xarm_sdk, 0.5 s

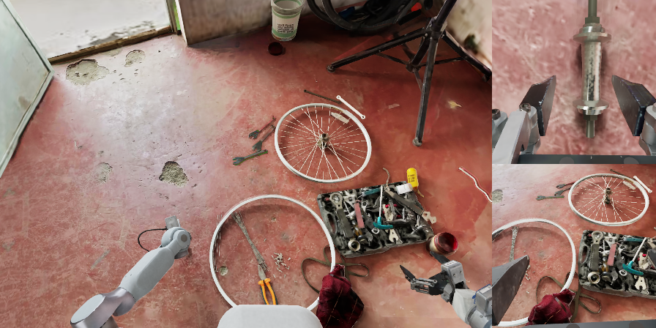R 303 -442 523, 75 32 -58, 39 -92 1, 101. L 486 322 54, 31 14 -94, 37 -93 -2, 50. Camera 42 34 1524, 49 1 -87, 2 -100 0
right.set_servo_cartesian([302.5, -442.3, 523.1, 179.4, -54.8, 23.7])
right.set_gripper_position(850)
left.set_servo_cartesian([486.1, 321.6, 53.5, -179.0, -19.6, 21.1])
left.set_gripper_position(421)

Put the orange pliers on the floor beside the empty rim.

left.set_servo_cartesian([415.7, 204.1, 94.1, -179.8, -18.7, 20.0])
left.set_gripper_position(636)
